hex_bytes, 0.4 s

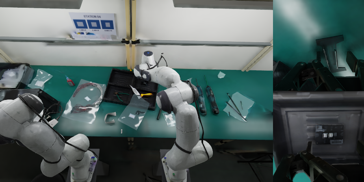R 101 1121 768, 0 100 0, -98 0 18, 83. L -699 1174 355, -21 97 14, -57 -1 -82, 52. Camera 1189, 2 87 50, 100 -2 0

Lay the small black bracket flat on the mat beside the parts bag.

7FD7FF74E8008008001027FD8017F57FF8117F5692
